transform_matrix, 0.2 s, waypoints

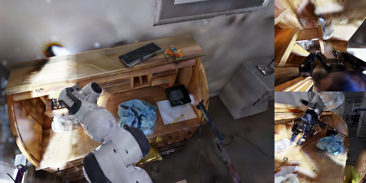R 687 323 437, 22 66 -72, -98 18 -13, 45. Camera 67 37 1334, 57 -17 -80, -27 -96 1
matrix: -0.042 -0.975 0.217 0.687 -0.733 0.178 0.656 0.323 -0.679 -0.131 -0.723 0.437; gripper: 0.045

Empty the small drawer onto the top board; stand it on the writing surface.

matrix: 0.079 -0.978 0.194 0.697 -0.744 0.071 0.664 0.329 -0.663 -0.197 -0.722 0.430
